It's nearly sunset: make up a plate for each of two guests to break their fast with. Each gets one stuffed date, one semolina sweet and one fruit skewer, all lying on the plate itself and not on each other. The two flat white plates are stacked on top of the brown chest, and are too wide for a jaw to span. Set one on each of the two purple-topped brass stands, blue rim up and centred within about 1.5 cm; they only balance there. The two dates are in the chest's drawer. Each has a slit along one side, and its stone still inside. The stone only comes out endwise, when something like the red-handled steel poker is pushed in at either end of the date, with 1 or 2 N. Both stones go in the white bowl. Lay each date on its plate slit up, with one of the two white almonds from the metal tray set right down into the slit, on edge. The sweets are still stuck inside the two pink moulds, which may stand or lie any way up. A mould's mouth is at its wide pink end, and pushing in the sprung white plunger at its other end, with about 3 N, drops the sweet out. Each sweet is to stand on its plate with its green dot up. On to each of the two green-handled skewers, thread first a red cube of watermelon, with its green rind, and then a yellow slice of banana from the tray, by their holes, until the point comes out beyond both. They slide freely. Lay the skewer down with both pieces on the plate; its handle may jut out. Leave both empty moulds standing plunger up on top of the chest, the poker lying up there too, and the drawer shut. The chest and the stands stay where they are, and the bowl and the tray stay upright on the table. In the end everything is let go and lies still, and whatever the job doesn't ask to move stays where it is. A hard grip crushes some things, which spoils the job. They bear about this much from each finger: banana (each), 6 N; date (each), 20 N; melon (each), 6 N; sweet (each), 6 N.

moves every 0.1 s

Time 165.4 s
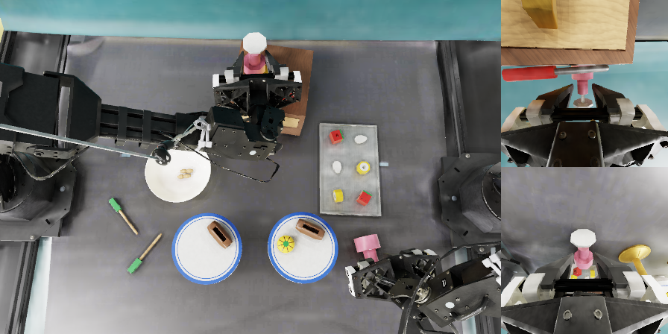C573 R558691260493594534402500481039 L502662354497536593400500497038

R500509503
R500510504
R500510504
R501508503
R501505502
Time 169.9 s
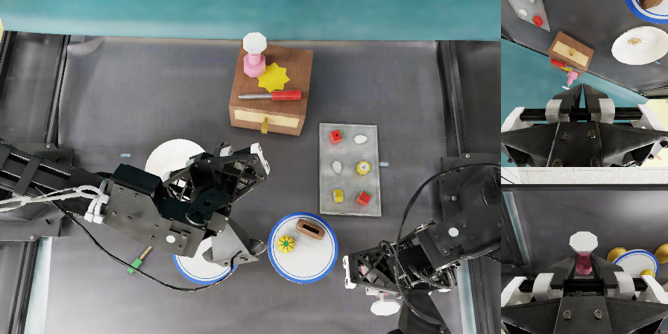C573 R553671248497598479400498505021 L489650301514571569408536482000

R480488483484506501490 L487487461487501488500
R480489485485506501490 L488488465488501489500
R478489486485507501490 L487487463488501489500
R476489486484508501490 L486486462487500488500
R477489488486507501490 L488487467489500490500
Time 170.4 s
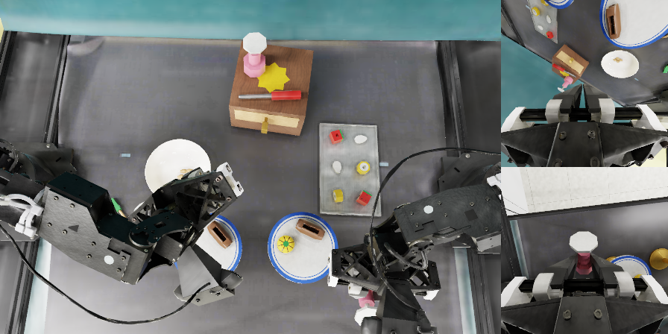C573 R545668243495591460401501515021 L483645287525578557416546473000

R474489490486507502490 L487487467488501489500
R470489490484508502490 L485486465487500488500
R474490491487508502490 L488487470489501490500
R469489494486509502490 L486485469488501489500
R464486494484510504490 L485483468486500487500
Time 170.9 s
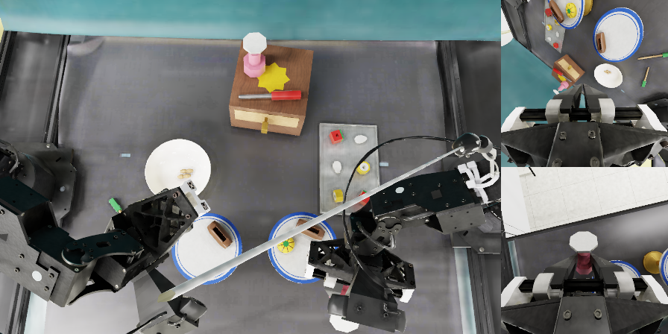C573 R535667241489582444403504526021 L477639276537582544424554463000

R469487496488508504490 L488487475489501490500
R466486500488510504490 L494499479491502492500
R461485500486510505490 L498510483490501492500
R465485501488509505490 L499510485492501493500
R464485505489510506490 L500506488495502496500
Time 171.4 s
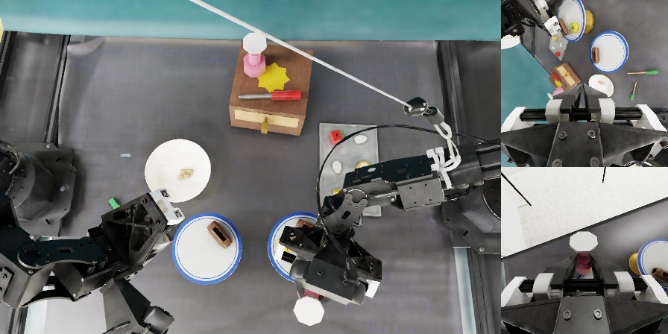C573 R522664242477572434408506538021 L474640270547582533431557455000

R460483506489510507490 L501502492498502498500
R461484507489510506490 L501501494
R460483510490510507490 L501500495
R458481511490510508490 L501499495
R457481513490510508490 L501499494
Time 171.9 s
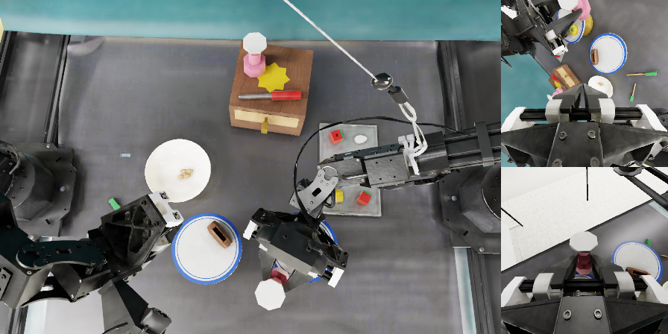C573 R507661247462560430414505550021 L474640269548582532431557455000

R457481515490510508490 L501500495
R457480517491510509490 L501499497
R458480517492510509490 L501499498
R459480518492509509490
R459480519493509509490
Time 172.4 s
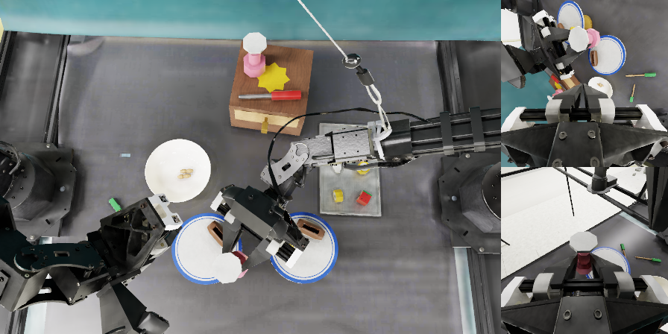C573 R490658256447549431421503562021 L474640268548582531431558456000

R460480520493509509490
R464484521493509509490
R469486519494508508490
R474488517495507507490
R478487513496505507490
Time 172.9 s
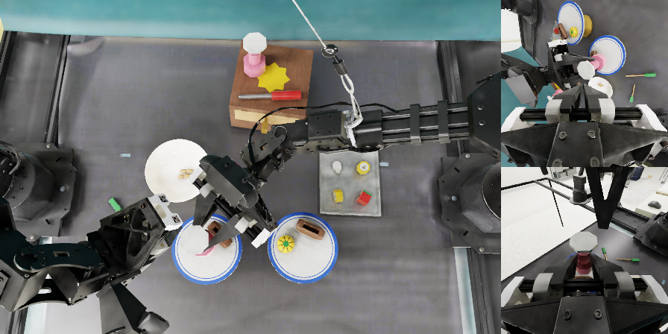C573 R478658264436540434429502570021 L474640268548582531431558456000

R481487511496504506490
R485488507497503505490
R489489505498502505490 L501504501
R493491502499501504490 L502507502
R495492500499501504490 L503509502
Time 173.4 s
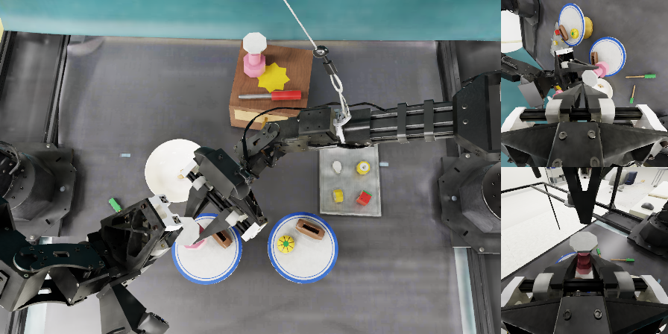C573 R474660267433537436431501572021 L474640267549582530432558455000

R495494500499501504490 L502513504
R496495499499500503490 L501514505
R498496499 L501513507
R498492499498500503490 L501510507
R498491499498500503490 L500507506
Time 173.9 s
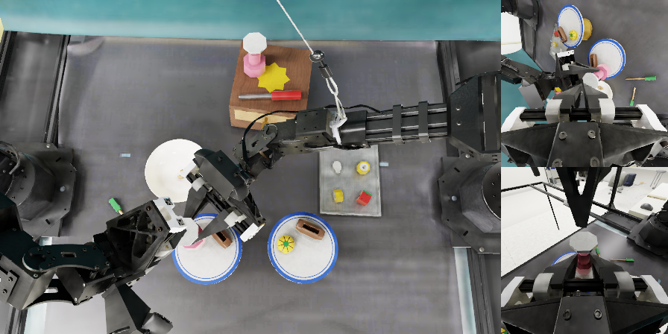C573 R474661267433536436431500572021 L475642267550582530432558456000

R499490499 L500507506
R499490499 L500506506
R499490500 L499506506
R499490499 L499505504
R499491499 L500503503
